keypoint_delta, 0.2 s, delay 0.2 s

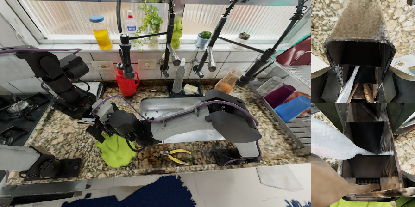R -228 437 223, -89 17 42, 42 1 91, 86. L -279 412 254, -4 100 1, 41 0 91, 64. Camera 561, 3 79 61, 100 -3 0

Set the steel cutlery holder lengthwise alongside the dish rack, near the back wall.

R497509508503512500496507493 L500500500484500463517500538
